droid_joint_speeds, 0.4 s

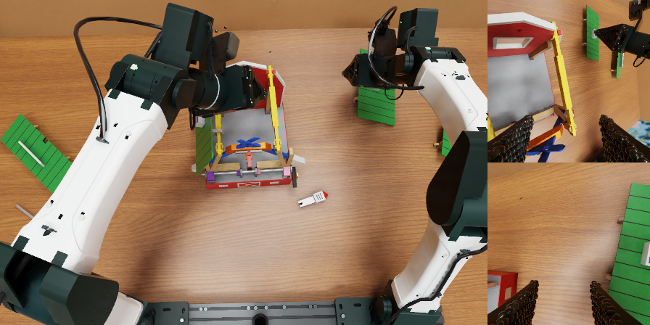R joints -4 121 97 -34 -20 2, 529 -241 130, 51 28 -81, 6 -95 -30, 43. L joints -21 101 97 -52 26 -27, 385 22 273, 32 -60 -73, -16 -80 58, 59. Camera 67 33 789, 35 0 -94, -2 -100 0

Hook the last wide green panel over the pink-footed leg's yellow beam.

[-0.14, 0.13, 0.00, 0.11, 0.08, 0.04, 0.57, 0.00, 0.01, 0.01, -0.01, 0.00, 0.00, 0.39]
